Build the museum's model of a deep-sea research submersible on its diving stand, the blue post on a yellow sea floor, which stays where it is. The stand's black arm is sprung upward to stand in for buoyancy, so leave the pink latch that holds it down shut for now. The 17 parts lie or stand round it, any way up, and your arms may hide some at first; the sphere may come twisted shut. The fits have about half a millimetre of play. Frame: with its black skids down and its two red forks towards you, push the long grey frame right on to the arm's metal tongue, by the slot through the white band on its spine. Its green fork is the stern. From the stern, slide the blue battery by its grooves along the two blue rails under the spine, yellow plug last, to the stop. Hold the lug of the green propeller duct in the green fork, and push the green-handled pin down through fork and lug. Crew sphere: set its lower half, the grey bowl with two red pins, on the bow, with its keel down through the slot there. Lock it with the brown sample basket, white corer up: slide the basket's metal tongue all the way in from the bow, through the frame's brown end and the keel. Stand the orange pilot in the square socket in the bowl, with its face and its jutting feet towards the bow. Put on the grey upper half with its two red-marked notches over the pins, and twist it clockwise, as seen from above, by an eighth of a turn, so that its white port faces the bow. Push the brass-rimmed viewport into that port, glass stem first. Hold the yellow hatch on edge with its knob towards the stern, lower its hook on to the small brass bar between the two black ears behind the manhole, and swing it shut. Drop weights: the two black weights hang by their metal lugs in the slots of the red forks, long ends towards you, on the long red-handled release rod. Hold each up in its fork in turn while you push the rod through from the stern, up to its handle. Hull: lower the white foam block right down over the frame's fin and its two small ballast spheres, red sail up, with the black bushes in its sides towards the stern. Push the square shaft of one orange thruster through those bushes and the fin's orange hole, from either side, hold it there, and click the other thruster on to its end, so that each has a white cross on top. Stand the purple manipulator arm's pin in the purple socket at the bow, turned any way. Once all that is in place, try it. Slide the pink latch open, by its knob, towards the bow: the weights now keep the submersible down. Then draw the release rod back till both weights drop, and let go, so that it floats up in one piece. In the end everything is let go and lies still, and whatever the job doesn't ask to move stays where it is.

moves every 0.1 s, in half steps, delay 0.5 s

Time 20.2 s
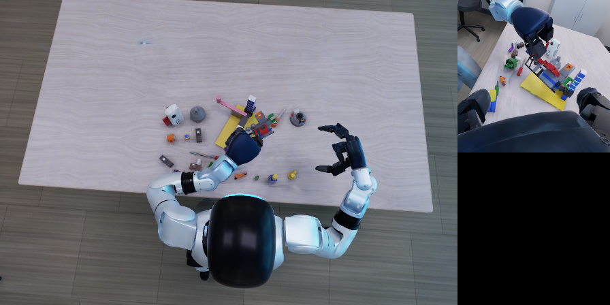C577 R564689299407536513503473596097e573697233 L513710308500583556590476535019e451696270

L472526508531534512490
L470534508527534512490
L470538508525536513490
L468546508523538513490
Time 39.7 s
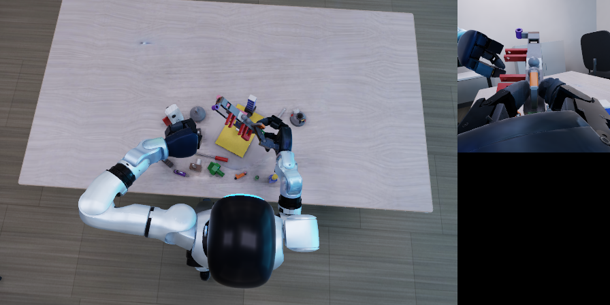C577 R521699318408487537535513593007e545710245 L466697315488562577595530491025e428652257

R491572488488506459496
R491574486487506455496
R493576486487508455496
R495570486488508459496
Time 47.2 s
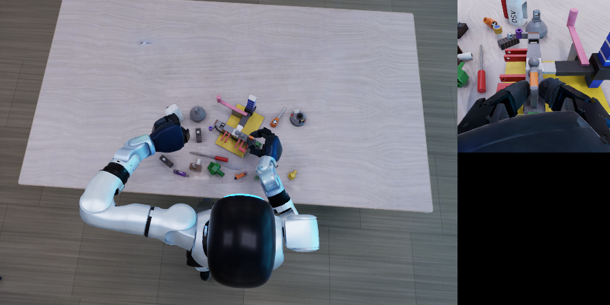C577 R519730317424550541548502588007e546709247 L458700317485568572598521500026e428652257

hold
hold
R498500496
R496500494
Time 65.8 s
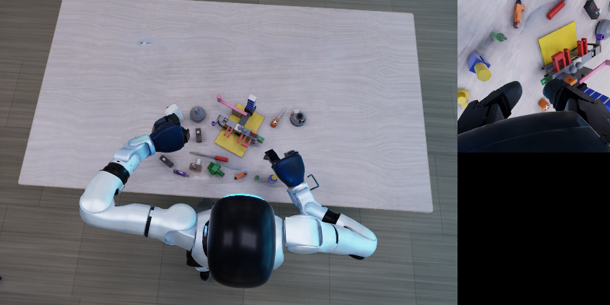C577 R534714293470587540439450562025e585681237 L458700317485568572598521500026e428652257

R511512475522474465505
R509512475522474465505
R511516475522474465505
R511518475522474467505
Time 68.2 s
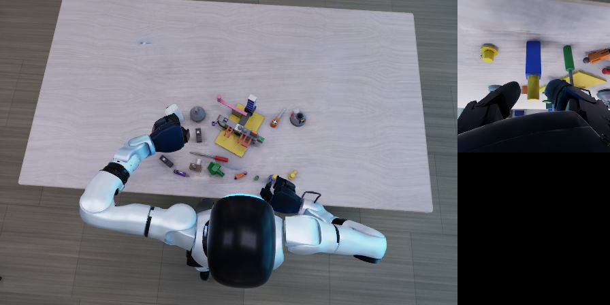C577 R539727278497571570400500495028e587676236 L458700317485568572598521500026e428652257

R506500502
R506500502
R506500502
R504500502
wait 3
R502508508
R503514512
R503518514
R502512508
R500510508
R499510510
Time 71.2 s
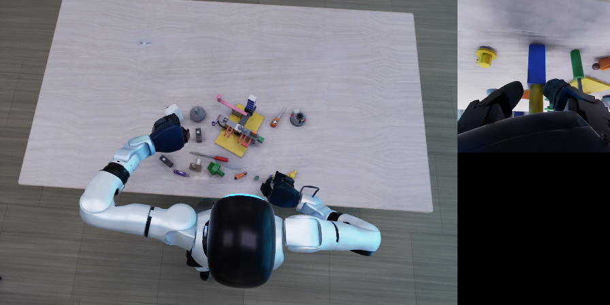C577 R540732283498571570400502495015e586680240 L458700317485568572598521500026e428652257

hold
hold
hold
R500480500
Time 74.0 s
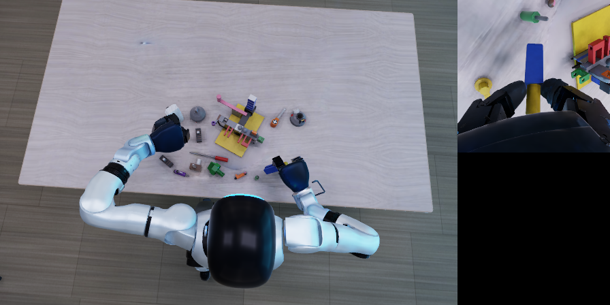C577 R544725293479590539444456571015e585682238 L458700317485568572598521500026e428652257

R511510519484532529490
R509510520484532529490
R511510519484532527490
R513512519484530527490
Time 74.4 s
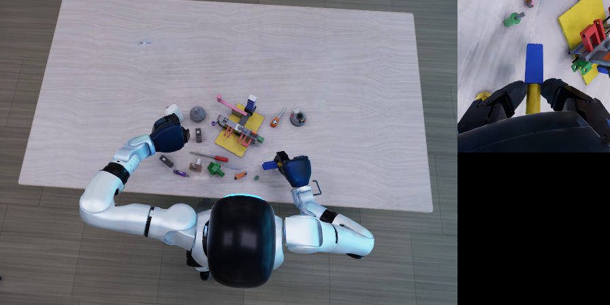C577 R544727295469589534466456583015e583685237 L458700317485568572598521500026e428652257

R513512521486530527490
R511512521486530529490
R511514521484532529490
R513514523486532527490
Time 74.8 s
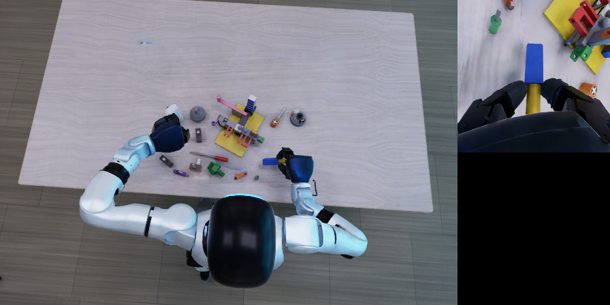C577 R545730298460586531491463592015e580690237 L458700317485568572598521500026e428652257

R515514523486532527490
R515516523486530527490
R511518521484530527490
R509518522484532527490
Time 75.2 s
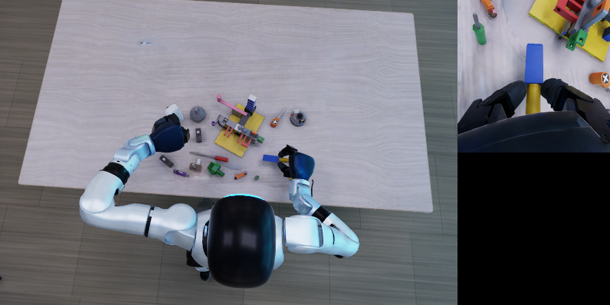C577 R546733300451582530513474596015e577694236 L458700317485568572598521500026e428652257

R507516522484532529490
R499512524491522519490
R487506525497512510490
R483504521
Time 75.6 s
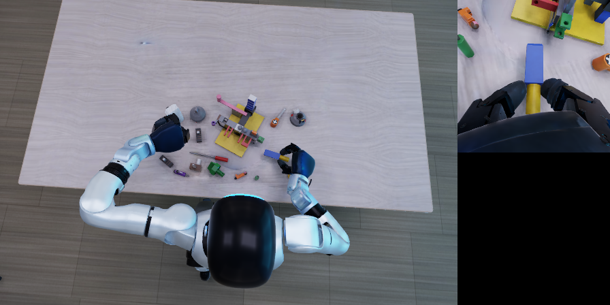C577 R547737303443576531534488593015e572698237 L458700317485568572598521500027e428652257

R485502517
R487500515
R487496515
R487494515
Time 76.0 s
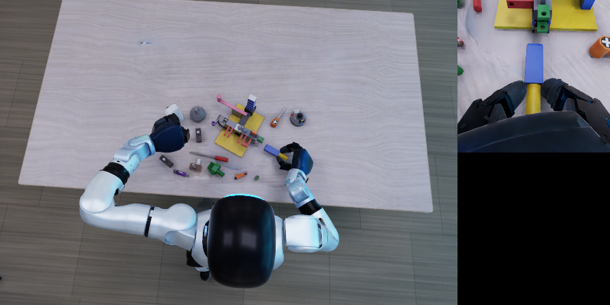C577 R546740306438571533548500588015e568702239 L458700317485568572598521500027e428652257

R487494515
R487494513
R493494510
R498494508
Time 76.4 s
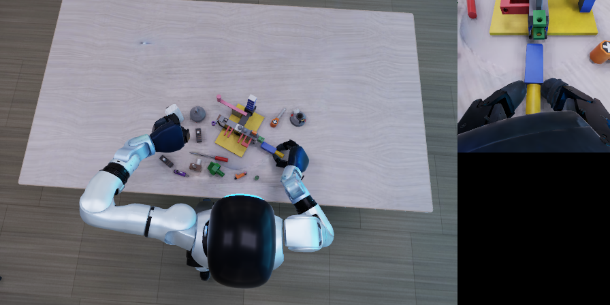C577 R543741308437570533548502588015e566703242 L458700317485568572598521500027e428652257

R500492508
R500492508
R500492508
R498492508
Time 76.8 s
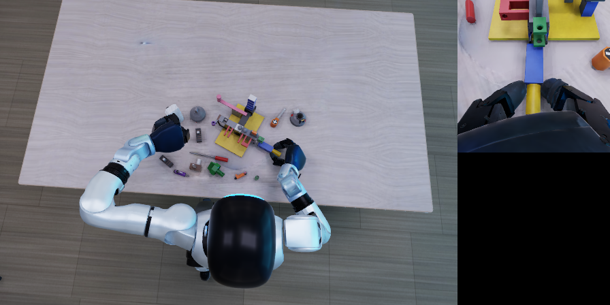C577 R541742309437571533548502587015e564704243 L458700317485568572598521500027e428652257

R498492508
R498490508
R500490508
R500490508
R498490508
R498490508
R498490508
R498490508
R498490508
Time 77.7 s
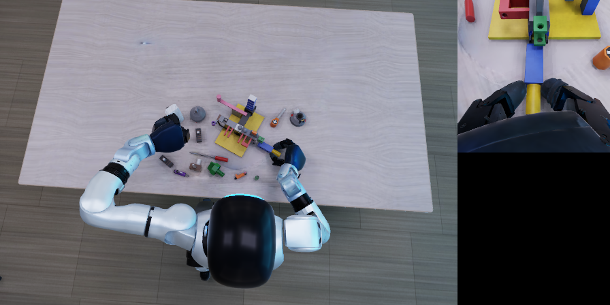C577 R541742309438571533549502587015e564704244 L458700317485568572598521500027e428652257

R498490508
R498492508
R500494506
R500496504
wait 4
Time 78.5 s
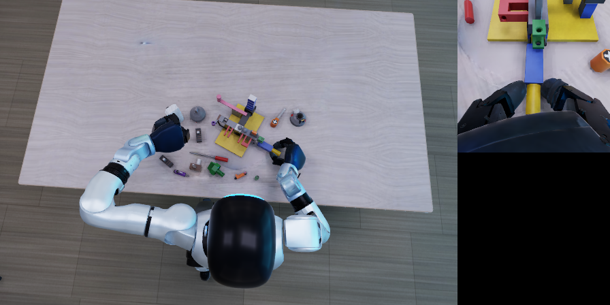C577 R541741310438571534548501588015e564704244 L458700317485568572598521500027e428652257

R498494504502502498490
R494492508502504496490
R492492508502504492490
R492496506499504490490
R494500502500502492490
R496502500
R496502500
R496504500
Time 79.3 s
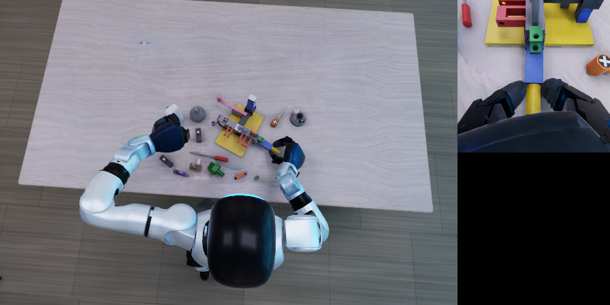C577 R541739312440571536550498587015e563705245 L458700317485568572598521500027e428652257

R498504498
R498504498
hold
R498502498
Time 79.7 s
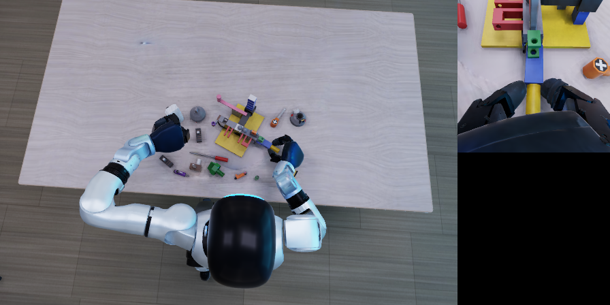C577 R540739312442573537551496586015e562705246 L458700317485568572598521500027e428652257

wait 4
R498504498
R498506496498498500490
R500504498
hold
hold
hold
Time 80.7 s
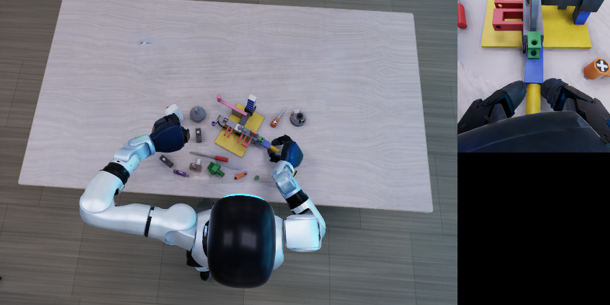C577 R539739312443573537551496586015e561705246 L458700317485568572598521500027e428652257

hold
hold
hold
hold
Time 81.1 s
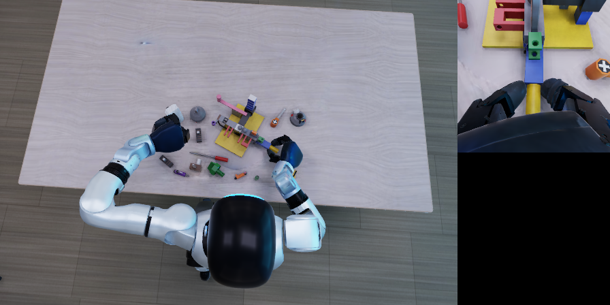C577 R539740312442573536550497586015e561705246 L458700317485568572598521500027e428652257

R498500500
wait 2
R496502500
R496502500
R494502500
R494500500
R496500500
R498500500
R496500502
R496500502
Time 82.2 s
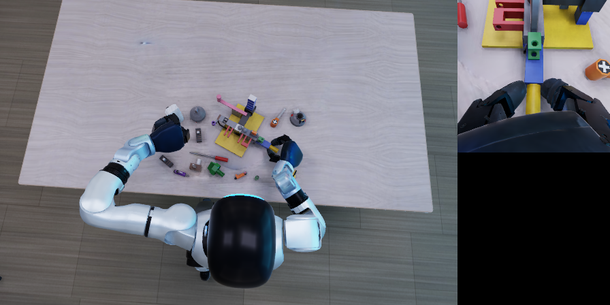C577 R539740312442573536550497587015e561705247 L458700317485568572598521500027e428652257

R496500502
R494500502
R492500504
R490500505
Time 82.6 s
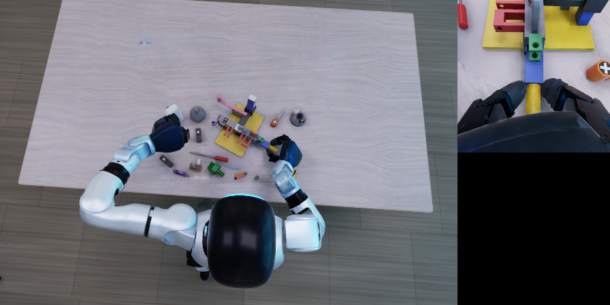C577 R538740312442573535550497587015e561706247 L458700317485568572598521500027e428652257

R490500505
R500500500
R500500500
R500498498
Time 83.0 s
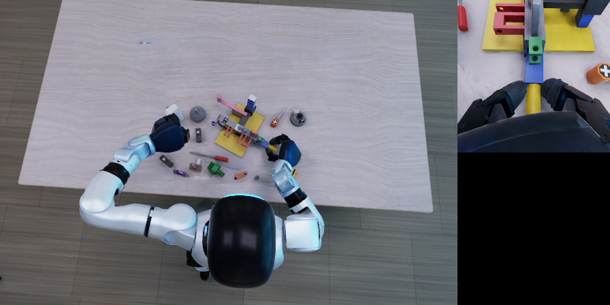C577 R537740313442573535550498587015e560706248 L458700317485568572598521500027e428652257

hold
hold
hold
R504500496
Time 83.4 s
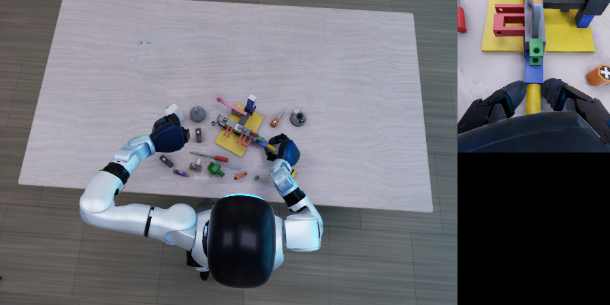C577 R537740313442574535550497587015e560706248 L458700317485568572598521500027e428652257

R506500496
R508500496
R508500498
R506498500
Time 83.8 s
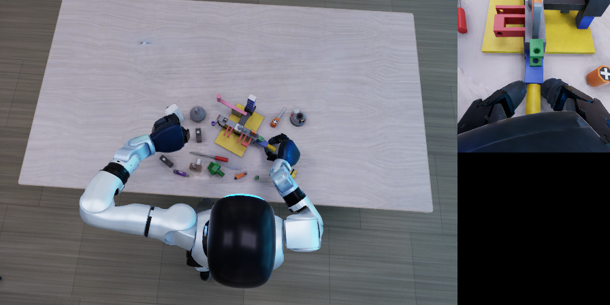C577 R537739313442573535550497587015e560706248 L458700317485568572598521500027e428652257

R502498502
R500498502
R498500502
hold
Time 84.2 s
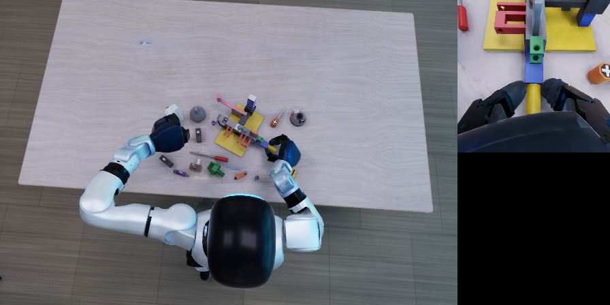C577 R538740312442574535550498587015e560706247 L458700317485568572598521500027e428652257

R496500502
R496498502
R498498502
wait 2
R498498504
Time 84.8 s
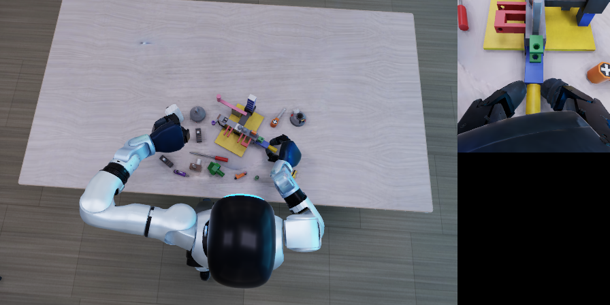C577 R538740312442573535550497587015e561706247 L458700317485568572598521500027e428652257

hold
hold
hold
hold
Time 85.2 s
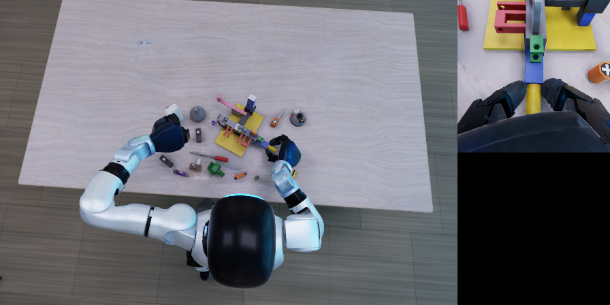C577 R538740312442574535550498587015e560706247 L458700317485568572598521500027e428652257

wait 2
R498502500
R496502502502502500490
R496500502
R496500502
R496498502
R496498502
R494498502
R500500500
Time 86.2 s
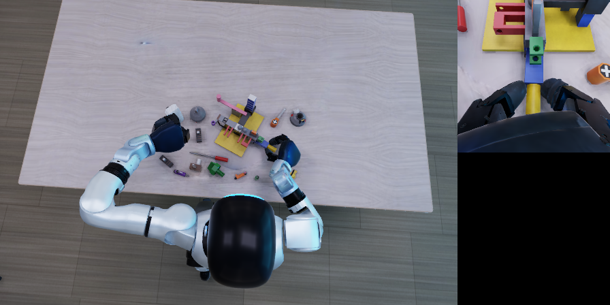C577 R537740313443574536551497586015e560706248 L458700317485568572598521500027e428652257

hold
R500498498
R502498498
hold
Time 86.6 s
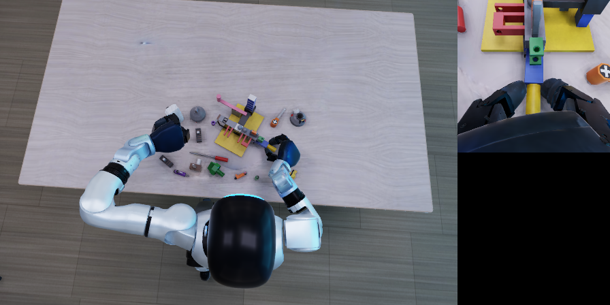C577 R537740313443574537551497586015e559706248 L458700317485568572598521500027e428652257

hold
hold
R504500496
R506500494
R504500496
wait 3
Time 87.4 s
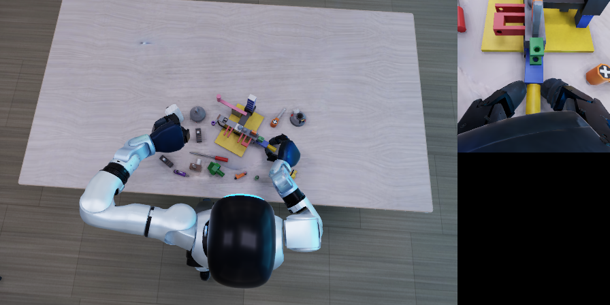C577 R537740313443573537551496586015e560706247 L458700317485568572598521500027e428652257

R500498502496498500490
R498496504494496500490
R496496504
R494498502
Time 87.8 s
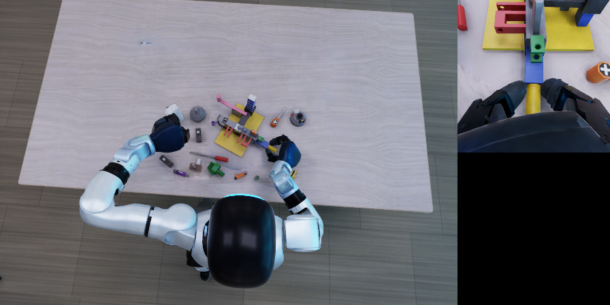C577 R538740312443573537551496586015e560706247 L458700317485568572598521500027e428652257

R496500500
R494500500
R494498500
R494498502
R494498502
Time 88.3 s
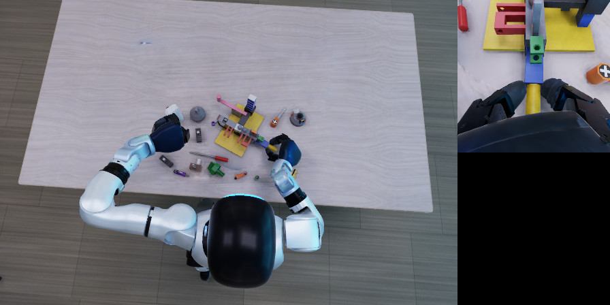C577 R538739313443574534549498587015e560706248 L458700317485568572598521500027e428652257

R494500502
R494500500
R494500500
R494500500
R496500500
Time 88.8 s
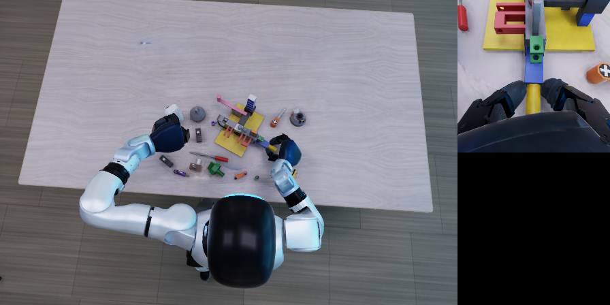C577 R538739313443574534549498587015e560706248 L458700317485568572598521500027e428652257

R494500500
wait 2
R494500502502500500490
R490500505
R492500504
R496498504
R498500504
hold
R498500504
R498498504
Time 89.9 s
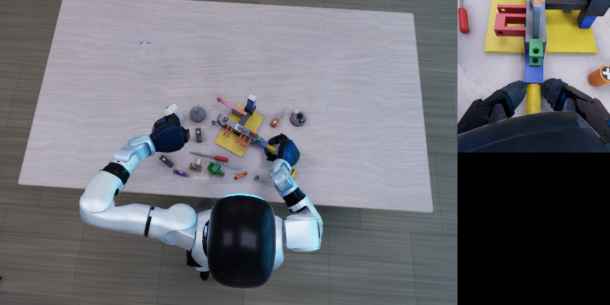C577 R536739313442574534549498587015e560706248 L458700317485568572598521500027e428652257

R496498504
R496498504
hold
hold
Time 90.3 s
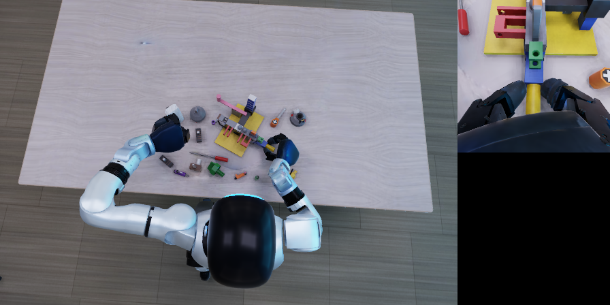C577 R536739313442574534549498587015e559706249 L458700317485568572598521500027e428652257

R496500504
R492498506
R492500506
R492500506
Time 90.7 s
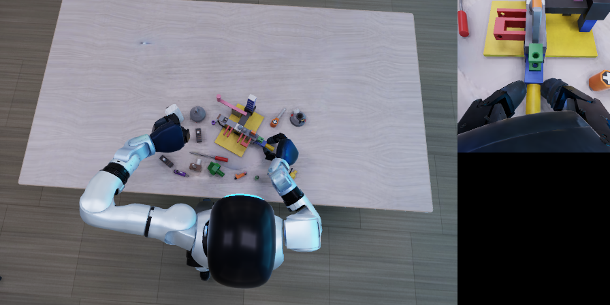C577 R535739314442574534549498587015e559706249 L458700317485568572598521500027e428652257

R490500507
R500500500
R500500500
hold
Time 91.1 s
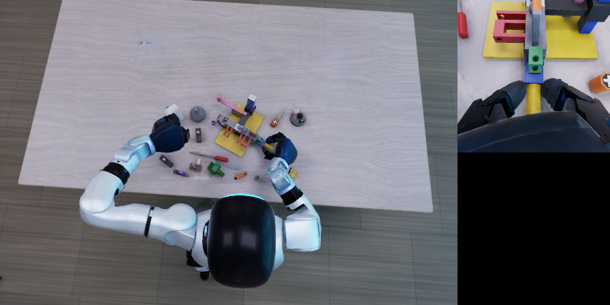C577 R534739314442574534549498587015e558706250 L458700317485568572598521500027e428652257

hold
hold
R502500498
R504500498
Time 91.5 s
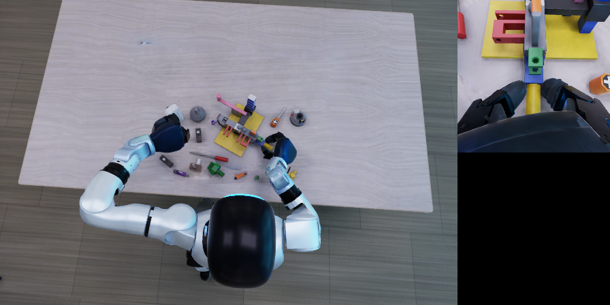C577 R534739315443574535550498587015e557706250 L458700317485568572598521500027e428652257

R506500496
R510500495498498500490
R508500498
R504500500
R500500500
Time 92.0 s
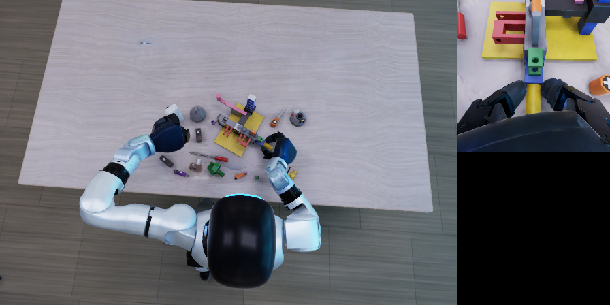C577 R534739315442574535549498587015e558706250 L458700317485568572598521500027e428652257

R498500502
hold
R498500502
hold
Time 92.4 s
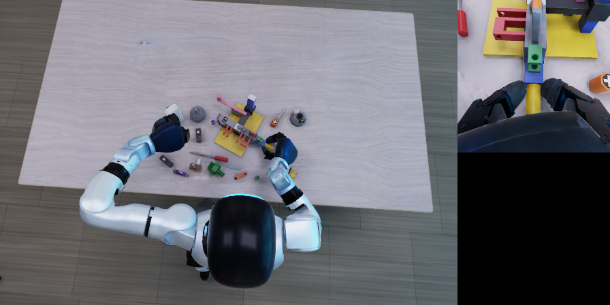C577 R535739314442574534548498588015e558706250 L458700317485568572598521500027e428652257

hold
hold
hold
hold
hold
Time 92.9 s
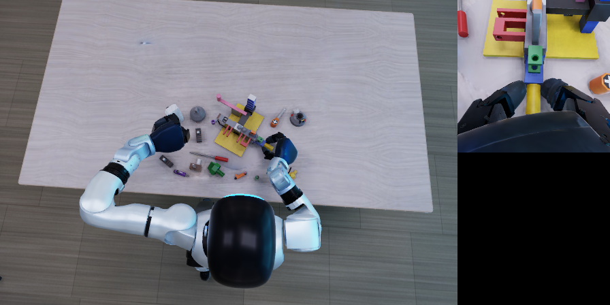C577 R534739314442574534548498587015e558706250 L458700317485568572598521500027e428652257

hold
R498500502500502502490
hold
R498500502
R498500502
R498500502
R496500504
R498498504
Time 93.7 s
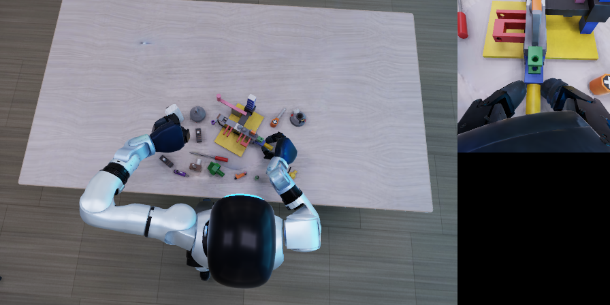C577 R534739314442574534549499587015e558706250 L458700317485568572598521500027e428652257

R496498502
R500500500
hold
hold
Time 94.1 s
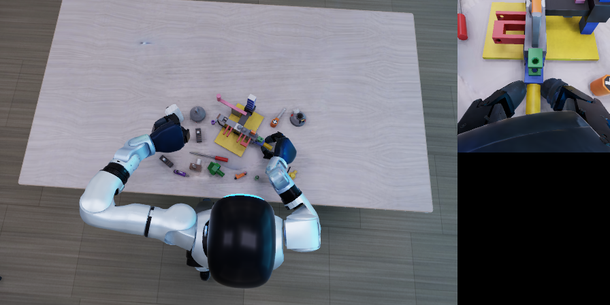C577 R534740315442574534549499587015e557706251 L458700317485568572598521500027e428652257

R500498498
R502498496
hold
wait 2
R504498498
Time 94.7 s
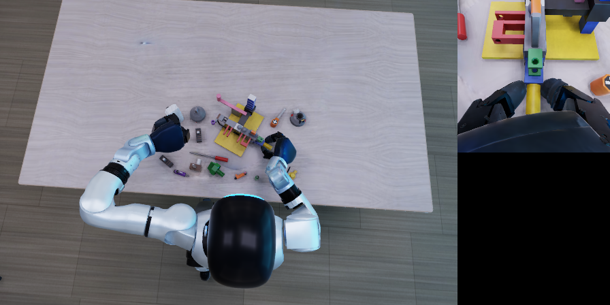C577 R534740315442574534549499587015e557707251 L458700317485568572598521500027e428652257

R508498496
R508498496
R510496495500498498490
R504498498
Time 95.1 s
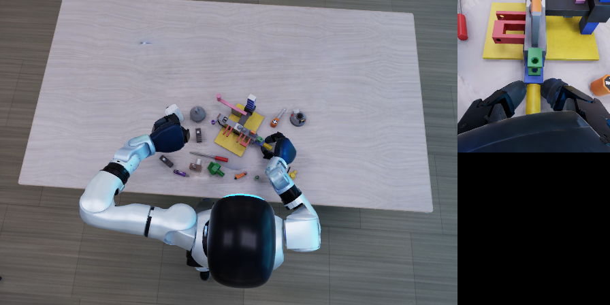C577 R534740315442574534549499587015e557706250 L458700317485568572598521500027e428652257

hold
R498500500
R496500500
R496500500
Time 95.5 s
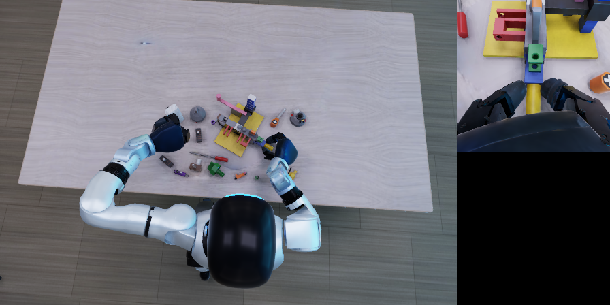C577 R535739314442574534549498587015e558706250 L458700317485568572598521500027e428652257

R494500502
R496500502
R496500502
R496498502
hold
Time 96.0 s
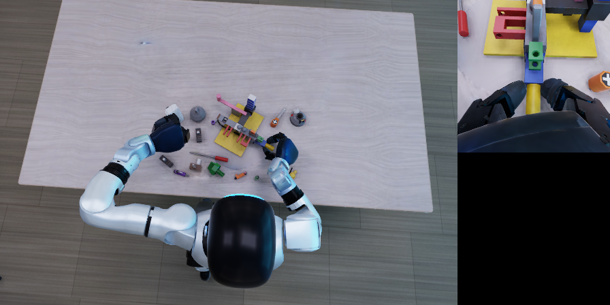C577 R535739314442574534549498587015e559706250 L458700317485568572598521500027e428652257

hold
hold
hold
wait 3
R496500502
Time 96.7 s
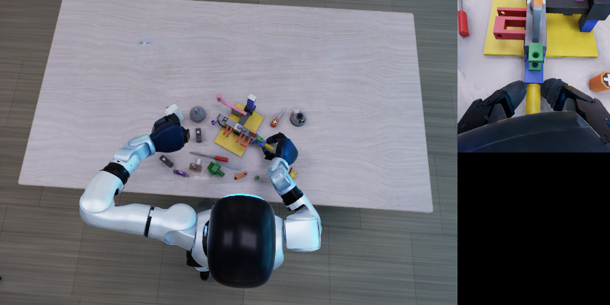C577 R535739314442574534549498587015e558706250 L458700317485568572598521500027e428652257

R494498504502500502490
R494498504
R494498504
R496500504
R498500502
R496500502
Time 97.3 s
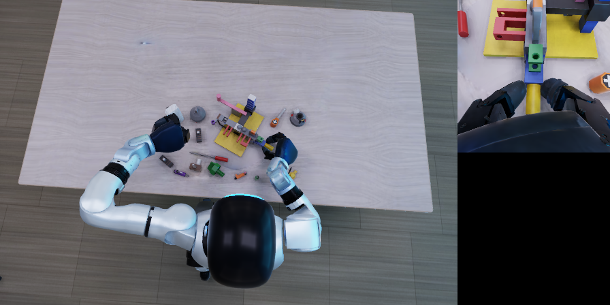C577 R534739314442574534549498587015e558706250 L458700317485568572598521500027e428652257

hold
R498498502
R498498502
R496498502
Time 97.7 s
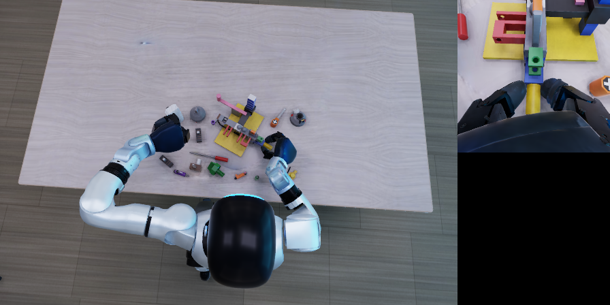C577 R534739315442574534549498587015e557706250 L458700317485568572598521500027e428652257

R496500502
R496500504
R494500506
R492500506
